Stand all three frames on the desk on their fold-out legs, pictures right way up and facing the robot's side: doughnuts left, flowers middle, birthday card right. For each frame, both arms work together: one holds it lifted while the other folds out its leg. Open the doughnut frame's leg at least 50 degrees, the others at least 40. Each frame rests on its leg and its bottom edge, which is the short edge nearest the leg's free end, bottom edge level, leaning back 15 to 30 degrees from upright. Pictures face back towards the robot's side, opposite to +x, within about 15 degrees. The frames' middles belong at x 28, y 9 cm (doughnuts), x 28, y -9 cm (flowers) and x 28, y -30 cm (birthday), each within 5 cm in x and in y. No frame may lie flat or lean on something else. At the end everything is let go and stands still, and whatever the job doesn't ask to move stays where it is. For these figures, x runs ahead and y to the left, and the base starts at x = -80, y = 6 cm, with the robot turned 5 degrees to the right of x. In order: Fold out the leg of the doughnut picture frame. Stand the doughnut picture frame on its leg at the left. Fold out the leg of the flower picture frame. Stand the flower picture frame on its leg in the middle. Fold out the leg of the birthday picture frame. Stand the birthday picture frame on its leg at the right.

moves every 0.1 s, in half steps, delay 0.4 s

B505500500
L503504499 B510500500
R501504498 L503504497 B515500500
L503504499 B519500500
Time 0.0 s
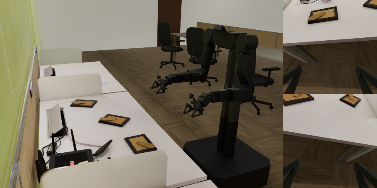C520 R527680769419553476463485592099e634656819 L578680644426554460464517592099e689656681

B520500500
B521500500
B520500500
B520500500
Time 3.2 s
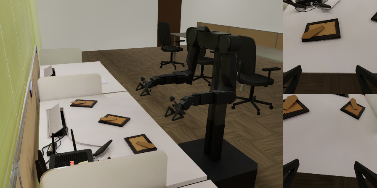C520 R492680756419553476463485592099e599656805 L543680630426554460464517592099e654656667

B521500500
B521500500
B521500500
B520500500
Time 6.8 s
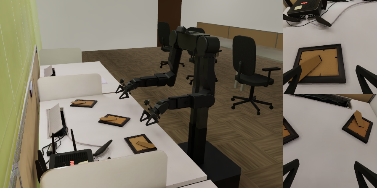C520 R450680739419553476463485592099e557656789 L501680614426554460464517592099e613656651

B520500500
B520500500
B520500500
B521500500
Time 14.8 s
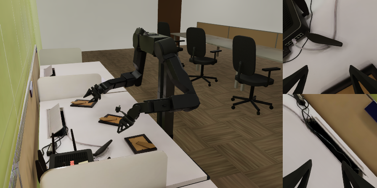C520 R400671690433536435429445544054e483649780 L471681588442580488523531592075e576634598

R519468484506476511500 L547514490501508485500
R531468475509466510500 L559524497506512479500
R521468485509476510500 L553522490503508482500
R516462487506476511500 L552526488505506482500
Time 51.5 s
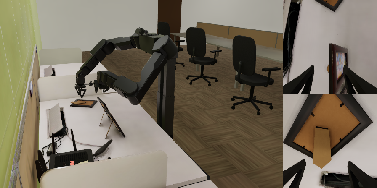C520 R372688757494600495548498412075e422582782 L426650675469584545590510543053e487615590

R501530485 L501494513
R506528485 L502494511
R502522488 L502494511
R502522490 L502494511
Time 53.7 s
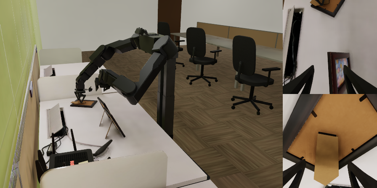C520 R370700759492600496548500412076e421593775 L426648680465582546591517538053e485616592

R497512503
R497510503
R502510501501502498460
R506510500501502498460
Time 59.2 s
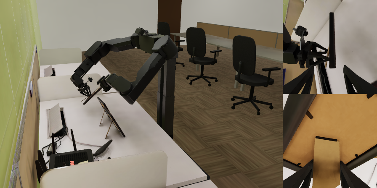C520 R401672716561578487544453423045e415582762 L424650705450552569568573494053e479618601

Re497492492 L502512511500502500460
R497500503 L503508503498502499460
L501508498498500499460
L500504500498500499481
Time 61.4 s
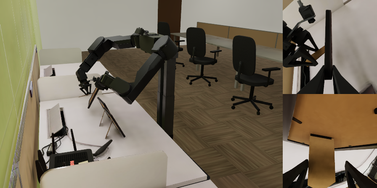C520 R399669714535589470547456423067e418575776 L420653708458560568587548511014e477621607

R499500508
hold
hold
hold
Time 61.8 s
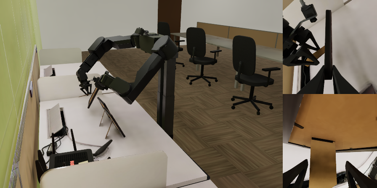C520 R399669716535589470545456422067e419575777 L420653707458560568587548512014e477621607

R495484507 L499500502503498493490
R489468513 L497500501504496484490
R480456518 L494500500508492475490
R470446516 L491498496509488467490
R476456512 L488496493509486465490
R483466511 L488494493509486465490
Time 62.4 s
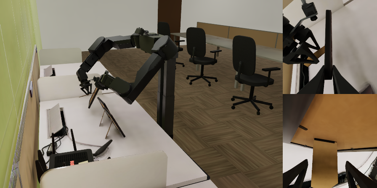C520 R400669717536588471545456422067e419575778 L420653708459560569588545513014e477622607

R488476508 L489496496509488467490
R489480506 L487498495507488466490
R489484506 L485504494506486464490
R491486507 L483510494507486464490
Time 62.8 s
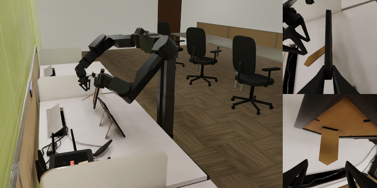C520 R396662721536589471545457422067e420571782 L420651708470564571595521522014e476622609

R491488507 L482522491507484464490
R493490508 L479532488503484465490
R493492508 L483544489503484465490
R493492506 L484546492503486469490e501518524
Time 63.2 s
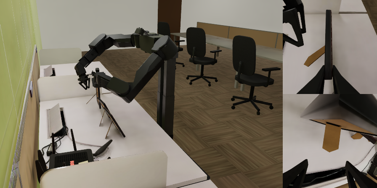C520 R396660723536589471545456422067e421570783 L420651708481566573595494530014e475622612

R493494506 L490540492503490475490
R493494502 L493532495501494485490
R493494502 L496526494
R493494502 L498522499
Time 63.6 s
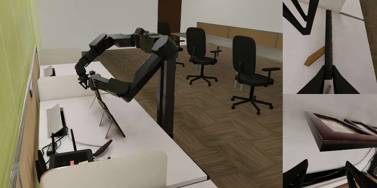C520 R396659725536589470545456422067e422569784 L416657707491567574587469539014e474624615

R493494502 L502522501
R495496502 L504524500
R497498503 L503526497
L503526497
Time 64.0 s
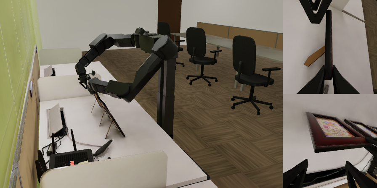C520 R396659725536588470545456422068e422569785 L415661706492567574583463542014e475625618

L504520500
L506514502
L504510501
L504508501
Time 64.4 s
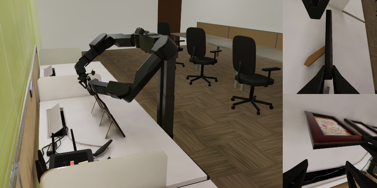C520 R395658725535589470545456422068e422569785 L414663706492566575583463541014e475626618

L503506499
hold
hold
hold
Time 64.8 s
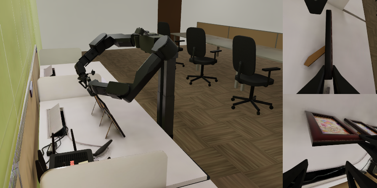C520 R395658725535589470545456422068e422569785 L415665707493566574583463541014e475626619

L501504498500500500531
L501506498500500500531
L501506498500498500526
L499506497500498500507
L503496486
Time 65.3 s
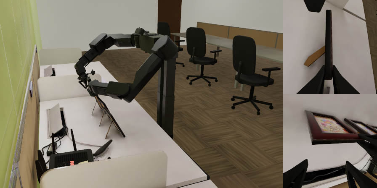C520 R395658725535589470545456422068e422569785 L415665707493566574583463541016e475626619

L504484474
L505470459
L502458445
L499442448
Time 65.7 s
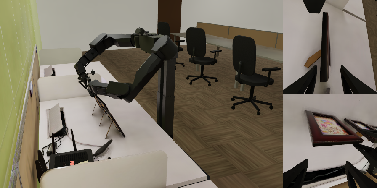C520 R395658725535589470545456422068e422569785 L415665707492566575583463541043e475626618

L496424460
L493408474
L495408479
L498442484
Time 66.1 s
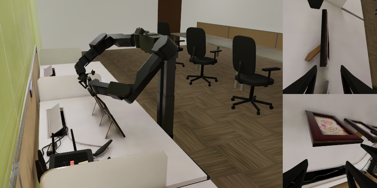C520 R395658725535589470545456422068e422569785 L417660699494567574582461541043e477625613

L496474488
L498496489
L498500489
L498500489
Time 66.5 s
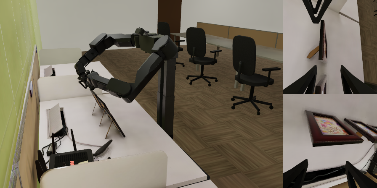C520 R395658725535589470545456422068e422569785 L417647697493566575583462541043e477622609

L498500489
L498498493
hold
hold
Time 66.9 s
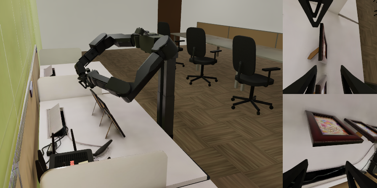C520 R395658725535589470545456422068e422569785 L417645697493566575584463541043e477621608

hold
hold
hold
hold
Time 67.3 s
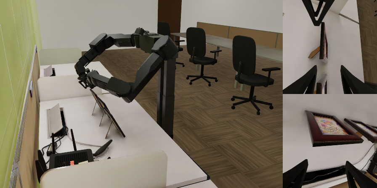C520 R395658725535589470545456422068e422569785 L416645696493566575583463541043e477621607

hold
hold
hold
hold
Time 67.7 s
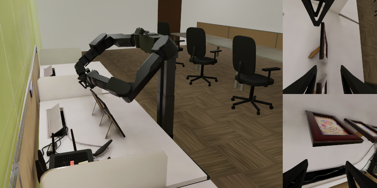C520 R395658725535589470545456422068e422569785 L416645696493566575583463541043e477621607

hold
hold
hold
hold
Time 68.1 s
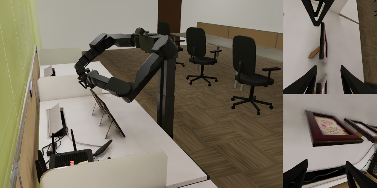C520 R395658725535589470545456422068e422569785 L416645696493566575583463541043e477621607

hold
hold
hold
hold
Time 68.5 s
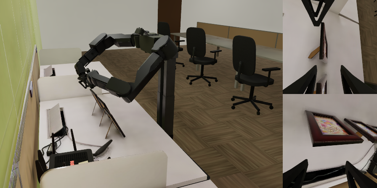C520 R395658725535589470545456422068e422569785 L416645696493566575583463541043e477621607

done
